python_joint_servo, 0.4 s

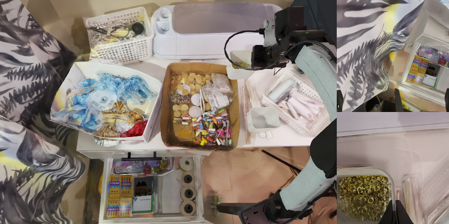R joints -18 111 98 -50 -2 4, 453 -454 162, 44 -10 -89, -36 -93 -7, 2. L joints 14 76 97 -83 6 11, 275 361 316, 48 1 -88, 3 -100 0, 98. Camera 147 -10 776, 36 -14 -92, -36 -93 0
right.servo_j([-0.320, 1.934, 1.704, -0.875, -0.036, 0.072])
right.gripper.move(0.002)
left.servo_j([0.241, 1.334, 1.695, -1.445, 0.106, 0.187])
left.gripper.move(0.098)

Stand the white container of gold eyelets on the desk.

right.servo_j([-0.448, 2.170, 2.065, -0.999, -0.118, -0.049])
right.gripper.move(0.000)
